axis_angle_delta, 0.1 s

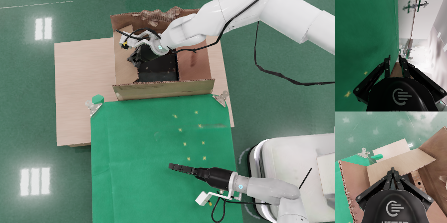R 614 -459 146, 51 -17 -84, -33 -94 -1, 0. L 468 -25 91, 86 -30 -41, 38 -14 91, 29. Camera 497 59 1327, -2 -24 -97, -100 6 0

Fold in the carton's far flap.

right position: -2.4 -0.3 -2.7; rotation: -0.46 0.78 0.42 0.8
left position: 0.0 0.0 0.0; rotation: -0.17 0.67 -0.72 0.1; gripper: 3.0
